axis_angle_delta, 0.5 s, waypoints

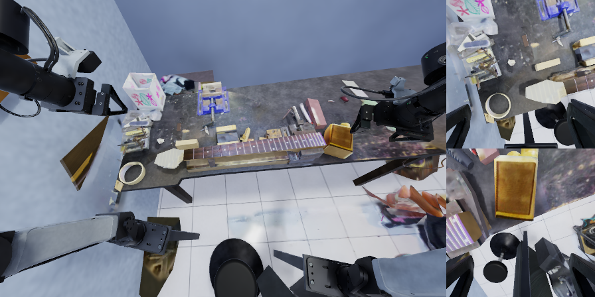R 369 -360 180, 17 3 -99, -14 -99 -5, 98. L 268 351 313, 45 0 -89, 0 -100 0, 98. Camera 46 -13 564, 49 16 -86, 18 -98 -8

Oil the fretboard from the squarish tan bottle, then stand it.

right position: 7.8 -0.1 -7.7; rotation: 0.17 0.85 -0.50 10.4
